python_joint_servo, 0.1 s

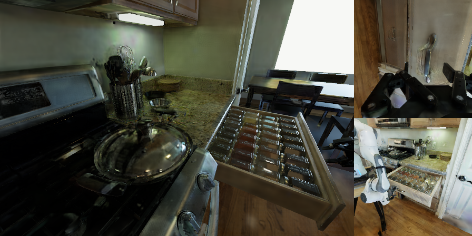R joints -52 58 -19 -108 81 103 -78, 337 -380 -113, 72 48 -51, 41 30 86, 70. Camera 196 483 358, 79 -42 -46, -47 -88 -1
arm.servo_j([-0.909, 1.007, -0.329, -1.892, 1.418, 1.806, -1.355])
arm.gripper.move(0.070)

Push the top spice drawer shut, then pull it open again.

arm.servo_j([-0.922, 1.017, -0.327, -1.871, 1.421, 1.794, -1.334])
arm.gripper.move(0.089)
